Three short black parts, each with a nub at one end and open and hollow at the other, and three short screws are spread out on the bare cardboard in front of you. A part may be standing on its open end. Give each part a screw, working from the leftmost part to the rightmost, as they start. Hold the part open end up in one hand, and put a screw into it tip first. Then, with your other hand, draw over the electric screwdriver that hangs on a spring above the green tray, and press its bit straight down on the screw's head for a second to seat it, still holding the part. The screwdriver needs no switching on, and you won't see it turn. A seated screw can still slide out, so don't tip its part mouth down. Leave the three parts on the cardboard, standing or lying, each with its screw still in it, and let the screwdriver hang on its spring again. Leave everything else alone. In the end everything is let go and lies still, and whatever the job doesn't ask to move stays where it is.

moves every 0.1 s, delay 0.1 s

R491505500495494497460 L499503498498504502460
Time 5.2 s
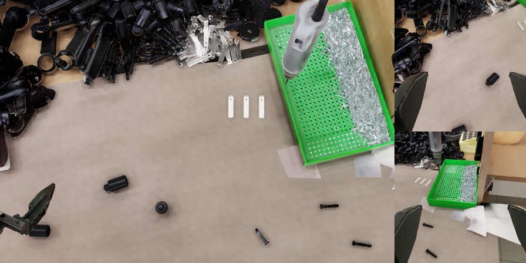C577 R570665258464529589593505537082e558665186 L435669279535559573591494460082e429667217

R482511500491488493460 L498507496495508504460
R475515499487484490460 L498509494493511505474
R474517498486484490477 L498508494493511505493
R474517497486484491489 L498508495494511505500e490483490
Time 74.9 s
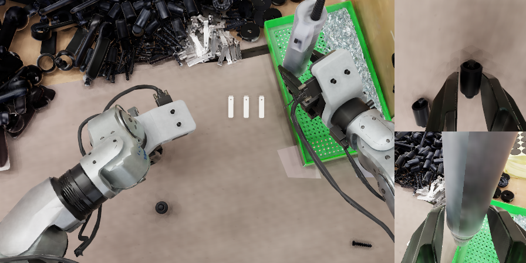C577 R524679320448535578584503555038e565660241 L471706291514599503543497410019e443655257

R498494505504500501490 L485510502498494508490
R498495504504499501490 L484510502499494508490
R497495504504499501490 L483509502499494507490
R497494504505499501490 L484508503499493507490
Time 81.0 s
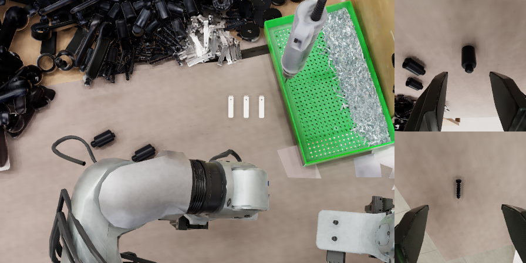C577 R551697257498600501515499599069e580635232 L481698270458591500498499400041e475627266

R504504495498500498500 L499499499e505494498
R503503496 Le505494498
R504503497
R503503497 L498500498
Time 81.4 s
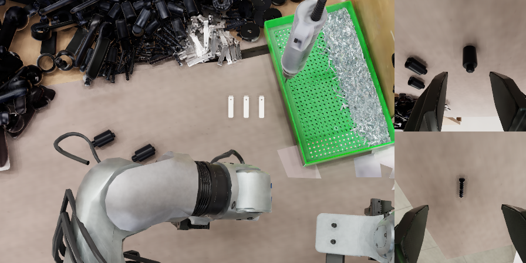C577 R551697256499600500514500599069e580635232 L481697270458591501498500400041e476626266

R503503497 L499499499
R503502498
R502502498
hold
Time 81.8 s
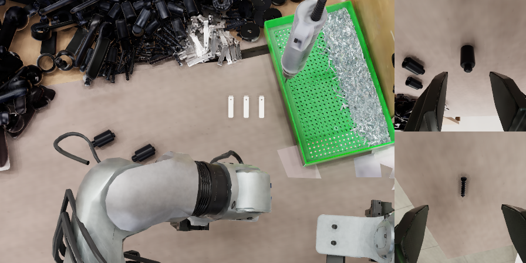C577 R551698256500600499515501599069e580635232 L481697270458591500498499400041e476626266

hold
hold
hold
hold
R499508501500501500460 L496508499
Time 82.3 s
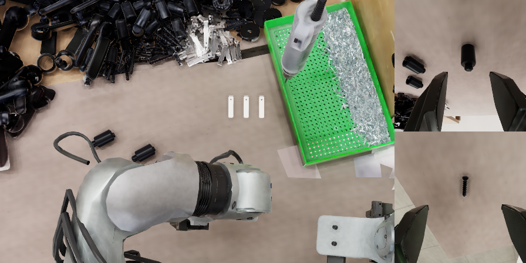C577 R552698255500600499515501599069e580636232 L480697270457590500498500400041e476626266

R497516502500501500460 L493515498
R496520502500501500470 L491519498
R498518502500500500489 L491516499500501500500
R500512501 L494511500
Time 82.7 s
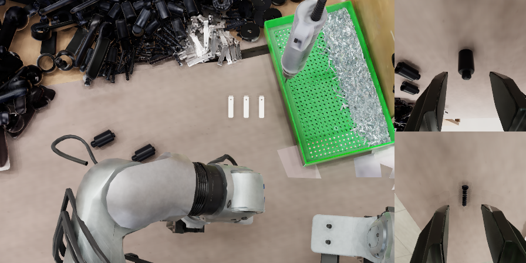C577 R550703256500600499516501599028e579639233 L478702269457590500498499400041e476628266

R500510501 L495510502
R499509501 L495509502
R498509501 L495509502
R499506501 L496506503
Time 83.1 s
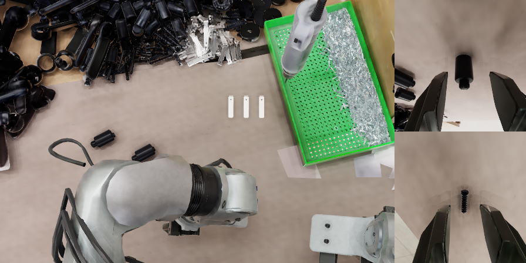C577 R551707256500600499516501599027e578642233 L477705269457590500498498400041e475631267

R498506500 L497506502
R499506500 L497506502
R498507500 L496507502
R499507500 L496507502
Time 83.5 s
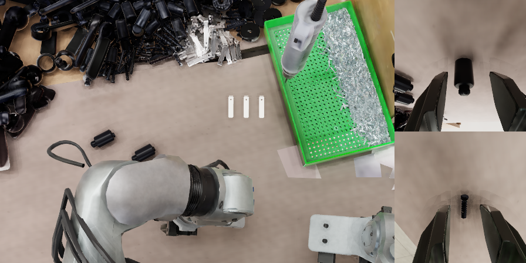C577 R551709256501600499516501599027e578643234 L476707269457590500497498400041e474632267

R498504500 L497505502
R499502500 L498503503
L499501503
L499501502
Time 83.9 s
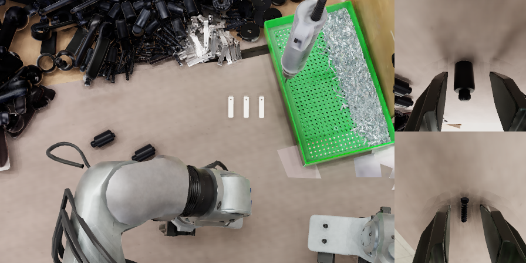C577 R551711256501600499516501599027e578644234 L475708269457590500497499400041e474633267

R498500499 L499501502
R498500499 L499501501
L499501502
hold
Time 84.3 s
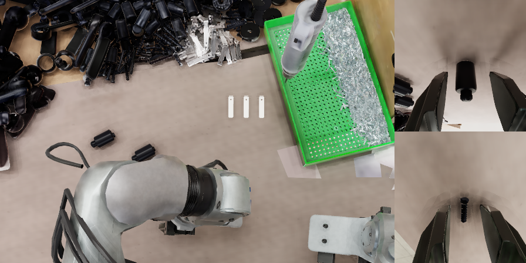C577 R551711256501600499516501599027e578644234 L475708269457590500497499400041e474633267

hold
hold
hold
hold
L500500500500500500460
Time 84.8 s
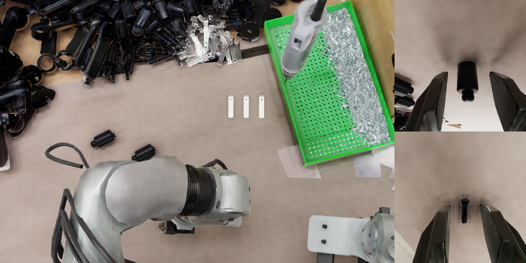C577 R551711256500600499516501599027e578644234 L475708269457590501497499400041e474633267

L500500500500500500460
L500500500500500500473
L500500500500500500482
L500500500500500500482
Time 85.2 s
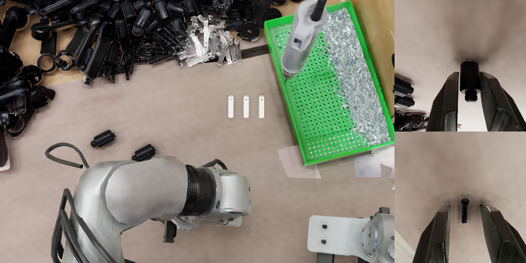C577 R550711256500600499516501599027e578644234 L475708269457590501497499400019e474633267

L500500499500500500482
hold
hold
hold
hold
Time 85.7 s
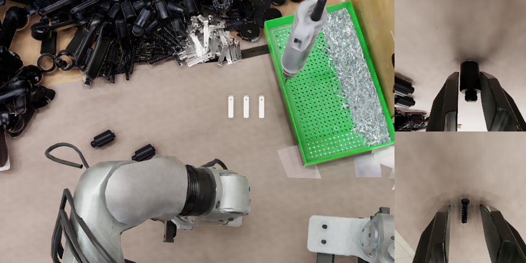C577 R550711256500600499516501599027e578644234 L475708270457590501497500400019e473633267

L500494499499499496490
L499489499500498492490
L500488500501498485490
L503491499502498481490
L505496499503498479490
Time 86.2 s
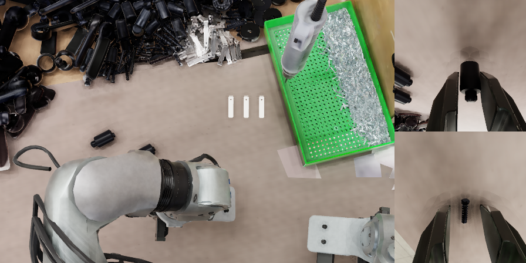C577 R550711256500600499516501599027e578644234 L473705269467594499502500400019e465629267

L508498501504500478490
L508500501504500478490e457504487
L508501501503500477490e457506484
L509500502504500477490
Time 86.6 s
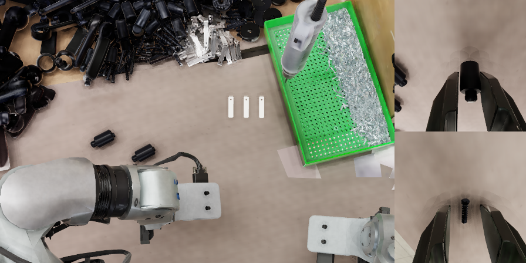C577 R550711256500600499516501599027e578644234 L473705269491600500508501400019e450628264

L509498504505500477490
L509499502505500477490
L507499501504500478490
L508499501504500478490
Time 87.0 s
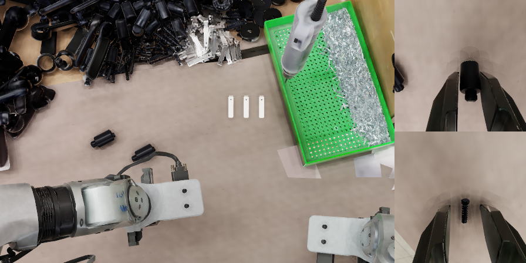C577 R550711256500600499516501599027e578644234 L473705270517598504514502401019e436629256

L508498501504499478490
L508498501504499477490
L507498502505499477490
L506498504505499477490
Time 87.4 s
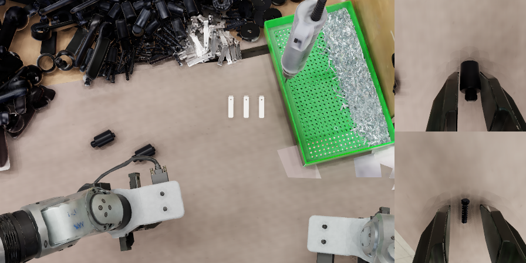C577 R550711256500600499516501599027e578644234 L475706269542590508519500402019e428631247

L506497503505499478490
L505499503505499481490
L504501503504499486490
L504503502503500489490
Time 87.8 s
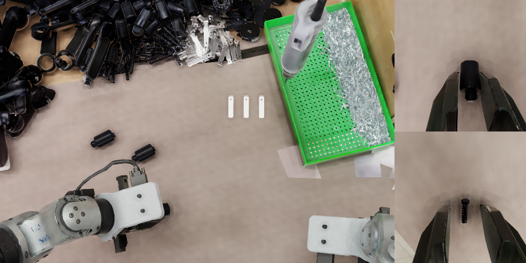C577 R550711256500600499516501599027e578644234 L475706269561578513523499403019e425634242

L503502501502501493490
L502503501502501495490
L502504500502500495490
L502506499501500495490e499511498
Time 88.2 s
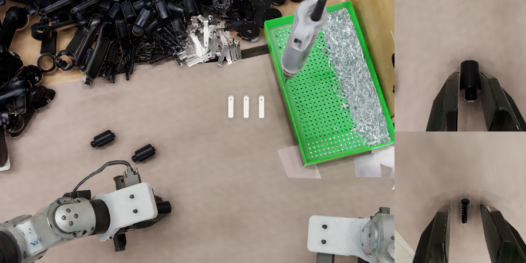C577 R550711256500600499516501599027e578644234 L476708270568572515523499403019e425637242

L502504499501500497490
L501503500
L500503499
L499503498
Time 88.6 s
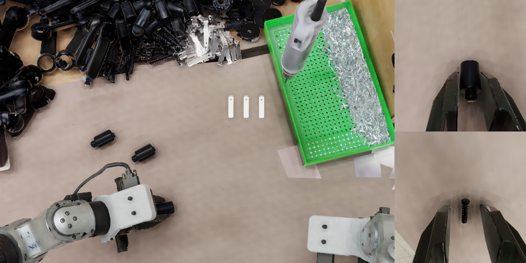C577 R550711256500600499516501599027e578644234 L477708270571568517524499403019e425639242

L499503498
L499503497
L499503498
L499503498
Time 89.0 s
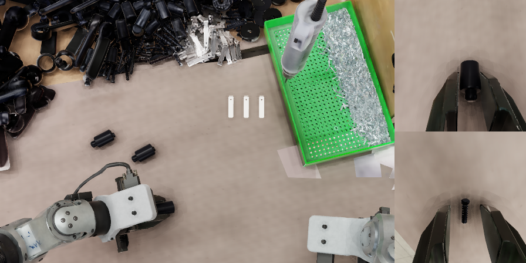C577 R550711256500600499516501599027e578644234 L477708270571568517523499403019e425639242

L499503498
L499502498
L500502498
L499502498
L499502498
L499502498
L499502498
L500502498
L500502498
L499502498
L499502498
L500502498499501500524
L499502498499501500524
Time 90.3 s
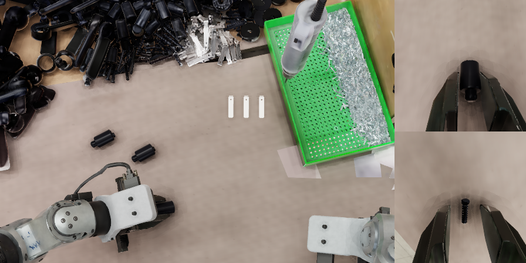C577 R550711256500600499516501599027e578644234 L477708270571569517523500403021e425639242

L500500499499500499519
L502495503
L502495503
L502496503
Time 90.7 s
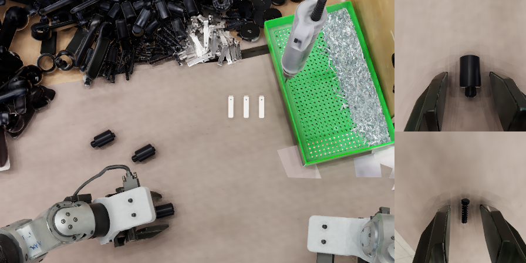C577 R550711256500600499516501599027e578644234 L476710269570570515523498403041e425640242

L502497502
L501498502
L501498501
L501497501499500508500
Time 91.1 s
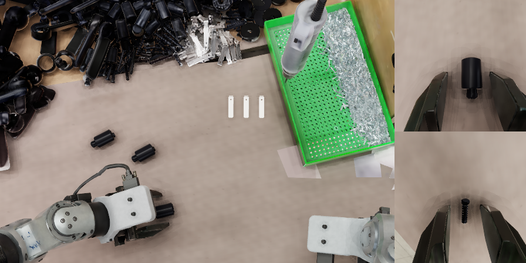C577 R550711256500600499516501599027e578644234 L476709270570569515523498403041e425639242

L501497501497500516500
L500500498494500521500
L498504494492500523500
L497505494492500523500
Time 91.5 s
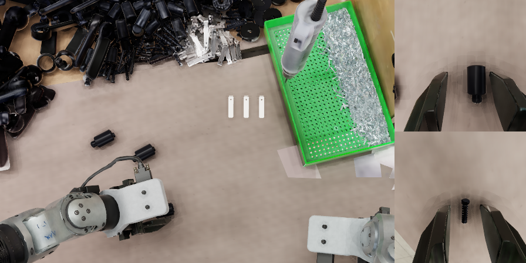C577 R550711256500600499516501599027e578644234 L477707271558580514523500403041e426636244

L498505494492500523500
L497505495492499523500
L497504496493499523500
L496504497494499523500
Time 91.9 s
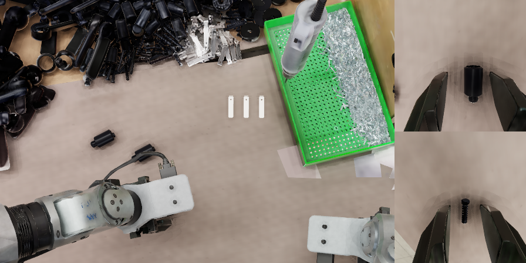C577 R550711256500600499516501599027e578644234 L477708270535593507522499403041e432634252

L496504498494499523500
L494504500494499524500e531508524
L495505501494498524500e534511522
L496502503497498515500
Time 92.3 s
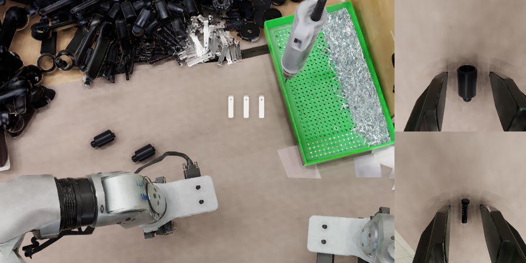C577 R550711256500600499516501599027e578644234 L477710269509600500521498402041e442635260

L496500503499498508500
L496499504
L499499503
L500499503
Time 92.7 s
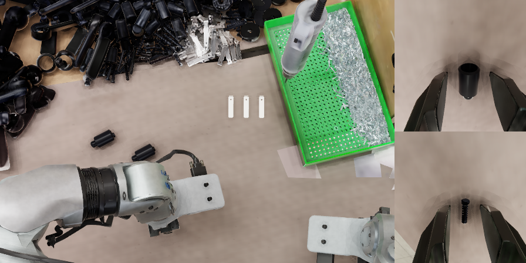C577 R550711256500600499516501599027e578644234 L476710269499600497523498403041e447637263

L500499502
L500499502
L501499502
hold
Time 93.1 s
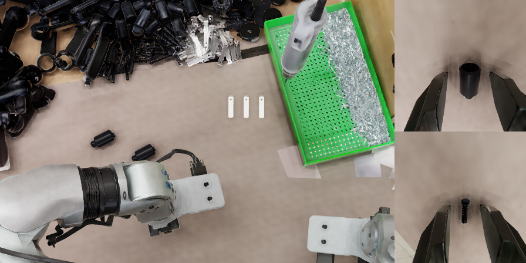C577 R550711256500600499516501599027e578644234 L476710269499600498523498403041e447637263

hold
hold
hold
L499497499500499499500
L498494498501498499500
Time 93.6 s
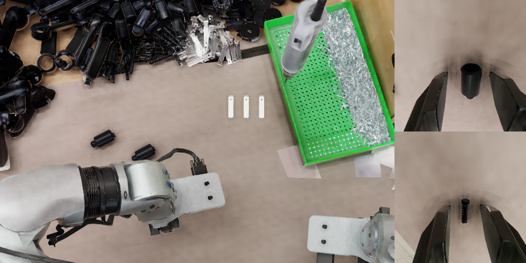C577 R550711256500600499516501599027e578644234 L476710270499600498523498403041e447637263

L497497498
L498503496
L498506497500499500500
L499505498
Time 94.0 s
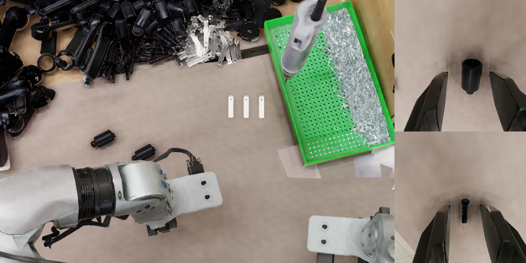C577 R550711256500600499516501599027e578644234 L476709269500600499526499403041e445636263

L499503499
L499502498
L499502497
L499502497
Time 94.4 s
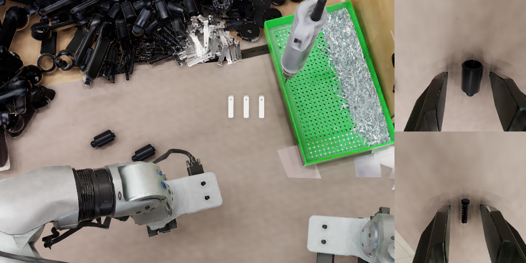C577 R550711256500600499516501599027e578644234 L476710269499600500526500403041e445637263

L499501498
hold
hold
hold
R500500500500501500473 L500500500499500500460
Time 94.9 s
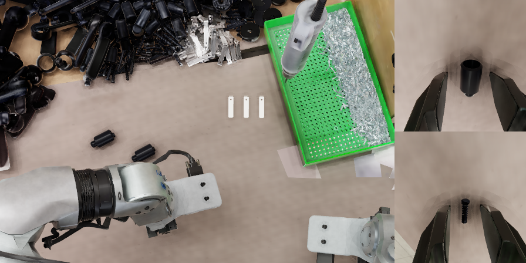C577 R550711256500600499516501599027e578644234 L475710269499600500526500403041e445637263

R500500500500501500473 L500500500499500500460
R500500501500500500486 L500500501500500500472
L500500501501500500482
L500500501501500500482
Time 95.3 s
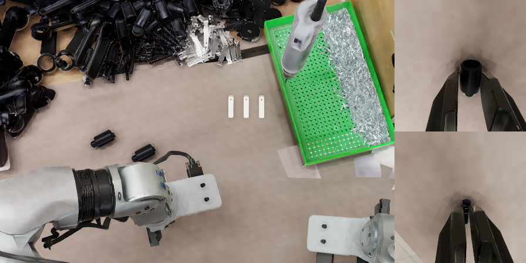C577 R550711256500600499516501599005e578644234 L475710268500600498526498403019e445637263

L500500501500500500482
hold
hold
R493484506503502506496 L504486506504499493490
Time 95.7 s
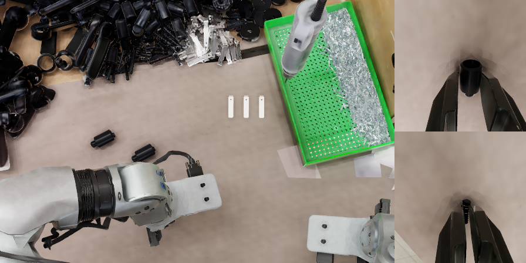C577 R550711256500600499516501599005e578644233 L475710269500600498526498403019e444636262

R485468512506505513496 L508472510507498485490
R477463516508506519496 L513469513509498479490
R473468517508505521496 L517476513509500477490
R473475519509505521496 L518485514510500477490
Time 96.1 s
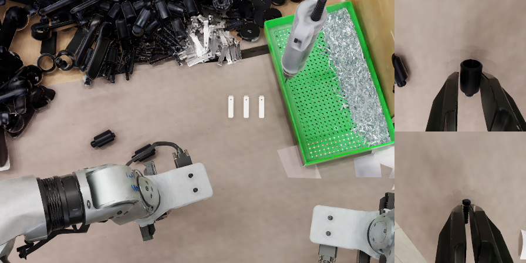C577 R546702259486599504522499598005e580640230 L476703272516599506531501405019e438633257

R474479521510505520496 L517489514510500478490
R476482521510506520496 L518491514511500478490
R477483521510507519496 L517490515511499477490
R477483521510507520496 L517490516511499477490
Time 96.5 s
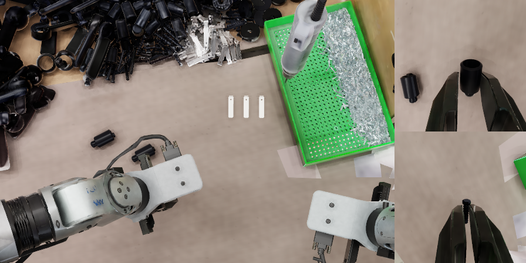C577 R538697265465592515529495595005e581640226 L481700276540590516534502406019e431633251

R477483521510506520496 L517489517511499477490
R478483521509506520496 L516489518511499477490
R477483521509506519496 L513488518512498477490e493515489
R478483521509507519496 L513488518512498477490e495518491
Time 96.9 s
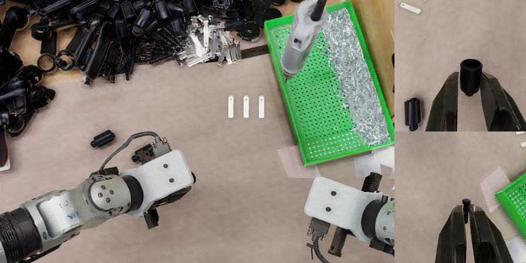C577 R530692271446580527538494592005e581644224 L486699280561575525537501407019e427637246

R479483520509507519496 L513485520513497477490
R480483519509507519496 L514483521513497477490
R479483519510507519496e491525494 L514485519512498477490
R480483519509507519496e489527494 L512487517512498477490
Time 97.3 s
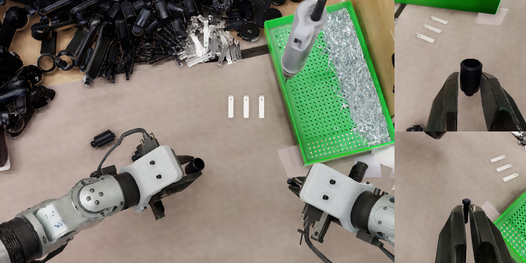C577 R522688277432563539546496588005e579651222 L490696285577553535541501409019e427644244

R481483519510507519496 L510487517512497477490
R491488514507505511496 L505489513508498485490
R491489512506504510496 L504489512508498487490
R491490511506504510496 L504491511507498488490
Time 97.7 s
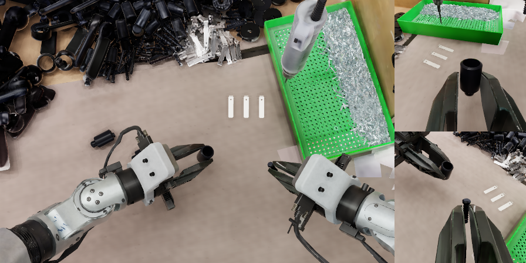C577 R516683282425545548553499585005e575659221 L494694290586530541543501410019e429652244

R488489511506504512496 L506492510506497486490
R493493507505502507496 L501493508504497491490
R494495505504502505496 L500494507503498492490
R494495505503502505496 L501495506503498493490
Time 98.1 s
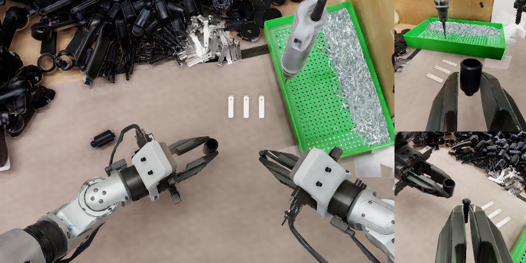C577 R513681285422534553557500582005e572663221 L496692292588517544545500411019e432657244

R493494504503502506496 L502496506503498492490
R495495504503502505496 L501496506503498493490
R494494504503501505496 L500496506503498493490
R494495503502501505496 L500496505502498494490
